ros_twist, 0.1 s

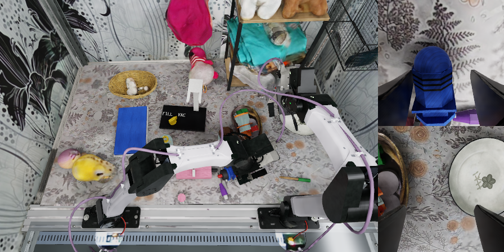R 360 -313 157, 66 -7 -75, 8 -98 16, 82. L 160 -162 30, 10 -39 -92, -96 -29 1, 67. Camera -117 6 852, 50 3 -86, 1 -100 -3

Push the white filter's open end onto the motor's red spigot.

right_twist: {linear: {x: -0.143, y: 0.094, z: -0.060}, angular: {x: 0.51, y: 0.55, z: -0.82}}
right_gripper: {position: 0.082}
left_twist: {linear: {x: -0.082, y: 0.184, z: 0.158}, angular: {x: 0.21, y: 0.36, z: 1.12}}
left_gripper: {position: 0.067}
